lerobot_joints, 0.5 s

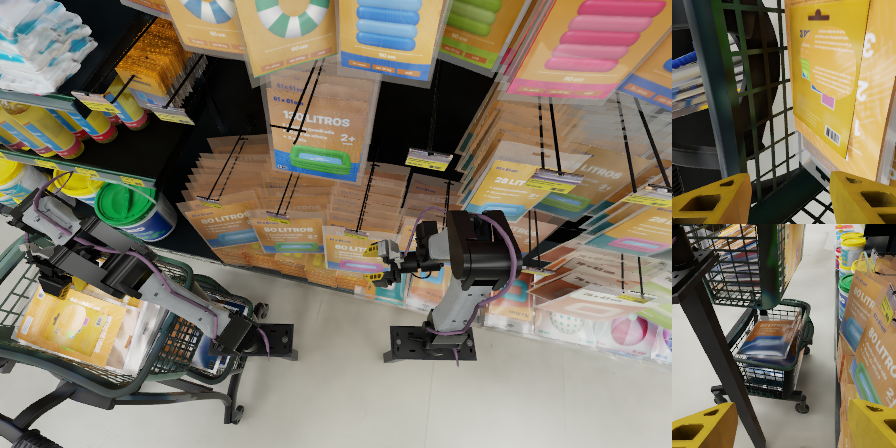R joints 1 107 27 -10 -76 -87, 195 -68 877, -1 97 -25, 100 0 -5, 58. L joints 61 127 110 -82 -47 -17, 90 639 981, -70 26 -67, 65 -17 -74, 40. Camera -78 4 1736, 42 2 -91, 2 -100 -1
{"right_j1.pos": 0.8, "right_j2.pos": 106.8, "right_j3.pos": 26.6, "right_j4.pos": -9.9, "right_j5.pos": -75.6, "right_j6.pos": -87.1, "right_grip.pos": 61, "left_j1.pos": 60.7, "left_j2.pos": 127.5, "left_j3.pos": 110.0, "left_j4.pos": -82.2, "left_j5.pos": -47.3, "left_j6.pos": -17.1, "left_grip.pos": 42}

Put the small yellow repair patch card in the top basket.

{"right_j1.pos": 0.8, "right_j2.pos": 106.8, "right_j3.pos": 26.6, "right_j4.pos": -9.9, "right_j5.pos": -75.6, "right_j6.pos": -87.1, "right_grip.pos": 62, "left_j1.pos": 58.8, "left_j2.pos": 119.0, "left_j3.pos": 116.0, "left_j4.pos": -88.3, "left_j5.pos": -47.9, "left_j6.pos": -12.7, "left_grip.pos": 42}
